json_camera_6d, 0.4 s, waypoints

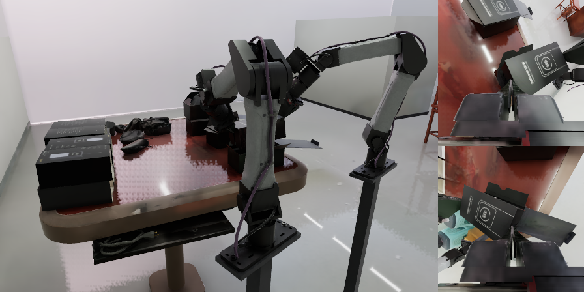R 219 -105 1105, -59 62 51, 70 9 71, 0. L 43 -60 1047, 31 17 94, 89 -39 -22, 0. Camera 469, -1 -93 -36
{"right": {"position": [0.219, -0.105, 1.105], "rotation": [-0.395, -0.778, 0.488, 0.702, 0.087, 0.707], "gripper": 0.000}, "left": {"position": [0.043, -0.060, 1.047], "rotation": [-0.323, -0.907, 0.269, 0.895, -0.386, -0.225], "gripper": 0.000}}

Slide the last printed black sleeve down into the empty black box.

{"right": {"position": [0.219, -0.100, 1.109], "rotation": [-0.405, -0.773, 0.488, 0.707, 0.073, 0.703], "gripper": 0.000}, "left": {"position": [0.046, -0.058, 1.046], "rotation": [-0.332, -0.902, 0.276, 0.883, -0.399, -0.245], "gripper": 0.000}}
